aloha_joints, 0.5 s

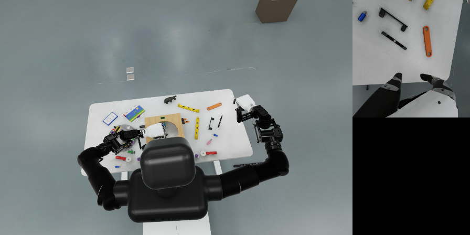R joints 46 -68 33 68 -99 5 21, 489 -445 171, 29 23 -93, 93 15 33, 31, tips -3 139 200, -2 174 212, -19 118 166, -41 123 160, -62 131 156. L joints -59 33 -2 -76 118 28 -26, 370 13 60, 0 -54 -84, 15 -83 53, 15, tips 13 122 200, 15 159 215, 27 115 170, 49 119 164, 70 124 158. Camera -108 -35 1151, 49 -3 -87, -8 -100 -1
[-1.034, 0.571, -0.041, -1.332, 2.052, 0.491, -0.458, 0.15, 0.013, 0.122, 0.200, 0.015, 0.159, 0.215, 0.027, 0.115, 0.170, 0.049, 0.119, 0.164, 0.070, 0.124, 0.158, 0.806, -1.179, 0.582, 1.187, -1.733, 0.079, 0.364, 0.34, -0.003, 0.139, 0.200, -0.002, 0.174, 0.212, -0.019, 0.118, 0.166, -0.041, 0.123, 0.160, -0.062, 0.131, 0.156]

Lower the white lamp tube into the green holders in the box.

[-0.980, 0.543, -0.082, -1.289, 2.095, 0.497, -0.477, 0.00, 0.013, 0.122, 0.200, 0.015, 0.159, 0.215, 0.027, 0.115, 0.170, 0.049, 0.119, 0.164, 0.070, 0.124, 0.158, 0.806, -1.179, 0.582, 1.187, -1.733, 0.079, 0.364, 0.33, -0.003, 0.139, 0.200, -0.002, 0.174, 0.212, -0.019, 0.118, 0.166, -0.041, 0.123, 0.160, -0.062, 0.131, 0.156]
